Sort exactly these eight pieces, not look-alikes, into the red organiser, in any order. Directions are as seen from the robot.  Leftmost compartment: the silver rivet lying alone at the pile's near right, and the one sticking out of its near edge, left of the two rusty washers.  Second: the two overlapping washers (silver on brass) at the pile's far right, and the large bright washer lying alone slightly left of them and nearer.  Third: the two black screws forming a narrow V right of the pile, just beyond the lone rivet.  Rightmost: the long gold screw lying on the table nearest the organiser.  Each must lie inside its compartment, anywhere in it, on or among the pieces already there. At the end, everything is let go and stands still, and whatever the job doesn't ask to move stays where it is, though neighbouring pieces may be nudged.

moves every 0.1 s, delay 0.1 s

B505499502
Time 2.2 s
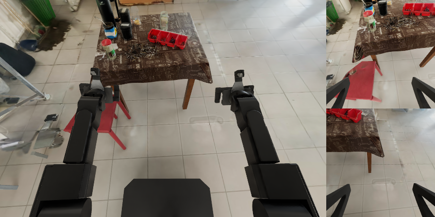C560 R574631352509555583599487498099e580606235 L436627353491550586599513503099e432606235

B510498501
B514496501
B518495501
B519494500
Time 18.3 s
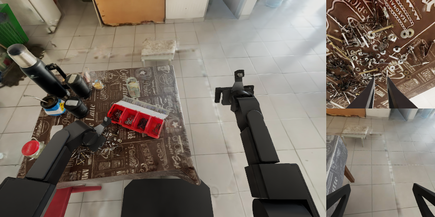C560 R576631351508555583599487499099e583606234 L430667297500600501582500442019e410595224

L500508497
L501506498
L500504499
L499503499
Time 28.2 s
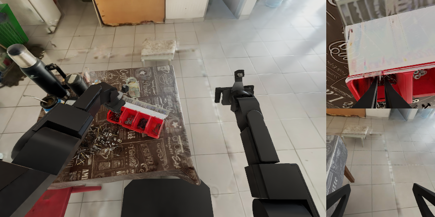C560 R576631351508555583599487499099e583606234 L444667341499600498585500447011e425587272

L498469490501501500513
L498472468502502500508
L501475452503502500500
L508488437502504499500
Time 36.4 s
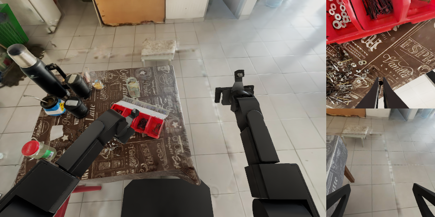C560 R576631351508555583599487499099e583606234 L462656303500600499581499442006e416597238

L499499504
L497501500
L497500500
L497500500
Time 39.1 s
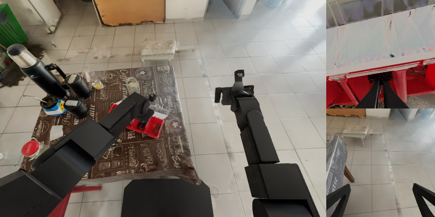C560 R576631351508555583599487499099e583606234 L478667327500600499585500447006e435594267

hold
L500500500500500500514
L500500500500500500505
hold
hold
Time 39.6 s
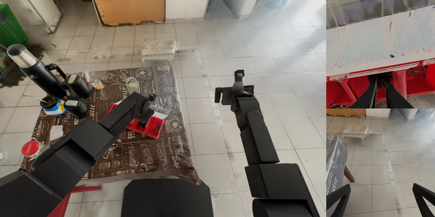C560 R576631351508555583599487499099e583606234 L478667328500600499585500447013e435594267

hold
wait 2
L500494500
L500488500
L496476498501499499509
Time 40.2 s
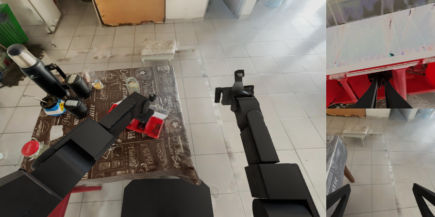C560 R576631351508555583599487499099e583606234 L479666327499600498585500447011e434594267

L490469494501497499509
L472472484502494499506
L459484471501492500500
L453496461500492500500e453496463
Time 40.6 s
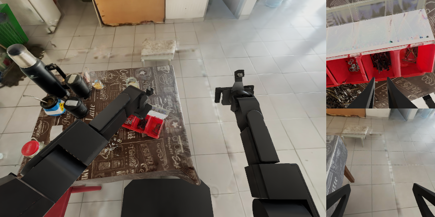C560 R576631351508555583599487499099e583606234 L474655325500600500587500451019e428594262

L454499462500493499500e453491466
L452499466501494502500
L456502463500493500500
L466514460499493500500
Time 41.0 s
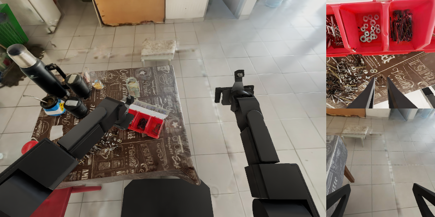C560 R576631351508555583599487499099e583606234 L457654312500600500592500461019e413592249

L470523461499492501500e478493469
L487531467499492500500e492499479
L495533473498494501500
L501530480497495501500
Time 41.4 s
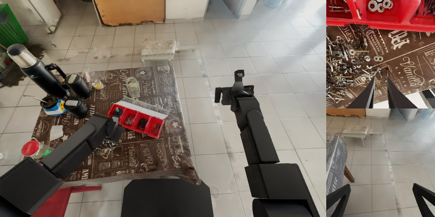C560 R576631351508555583599487499099e583606234 L449662302501600502596500472019e407591239

L505527482497495501500
L504519486498497500500
L501515486
L498512489
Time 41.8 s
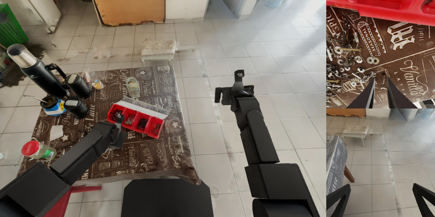C560 R576631351508555583599487499099e583606234 L451670298500600502597500477019e410594237

L500510490
L501508490
L501506491
L500505491
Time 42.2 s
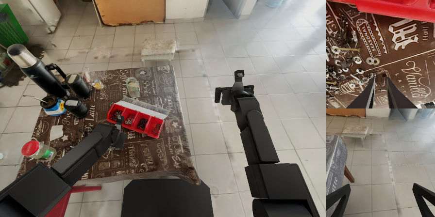C560 R576631351508555583599487499099e583606234 L451671298500600501597500477019e411594237

L500505491
L500505493
L500503497
hold
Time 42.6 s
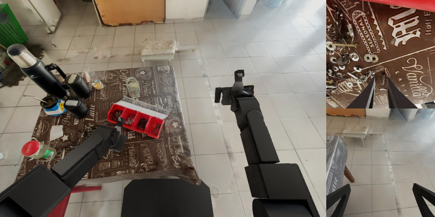C560 R576631351508555583599487499099e583606234 L451672296500600500597500477019e411594236

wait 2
L501502499500500500494
L501504497500501500494
L501504496
L501505495
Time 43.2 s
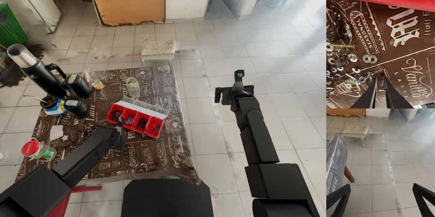C560 R576631351508555583599487499099e583606234 L451673295500600500597500477013e411594236

L501504497
L501503498
L499502499
L498501499
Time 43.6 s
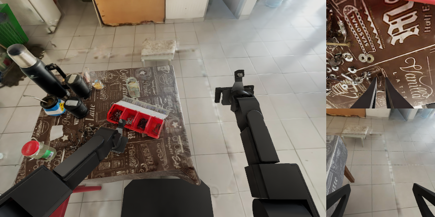C560 R576631351508555583599487499099e583606234 L452674294500600500597500476013e411595235

L498501499
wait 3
L500502499
L500503499
L500504498
L501504498
L501504498
L502503499
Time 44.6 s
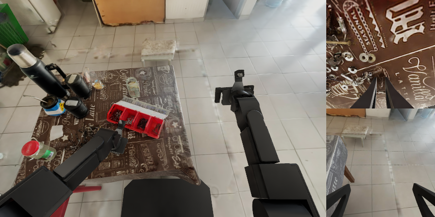C560 R576631351508555583599487499099e583606234 L451675294500600500597500476013e411595235

L502502500
L503501500
L503501500
L503501501
L502501501
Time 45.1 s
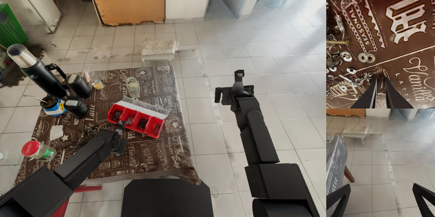C560 R576631351508555583599487499099e583606234 L451676293500600500597500476013e412595235

hold
hold
hold
L501500501500500500487
L501500501500500500487
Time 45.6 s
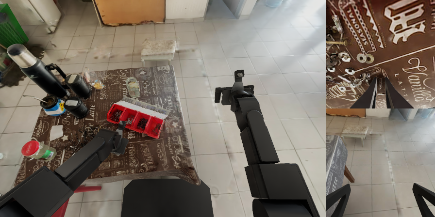C560 R576631351508555583599487499099e583606234 L452676293500600500597500476008e412595235

hold
hold
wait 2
L499498500
L499495500
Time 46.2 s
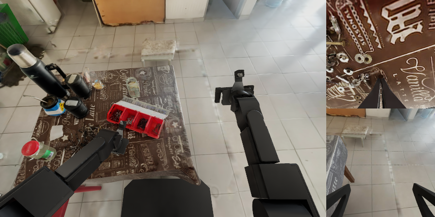C560 R576631351508555583599487499099e583606234 L452676293500600500597500476002e412595235

L499489501
L500484502
L500473503
L497465502
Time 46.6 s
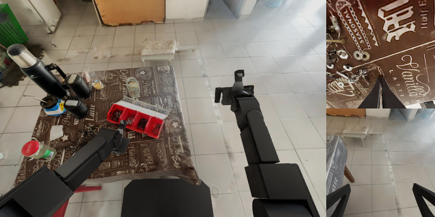C560 R576631351508555583599487499099e583606234 L453673293500600498597499477002e412595235

L502456510
L509451519
L513465524504501499498
L511479529506501499498e498494525
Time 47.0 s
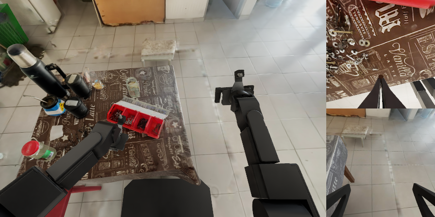C560 R576631351508555583599487499099e583606234 L455660294499600496597500476002e409593236

L506491515e497494518
L503496504
L496498502
L495498502
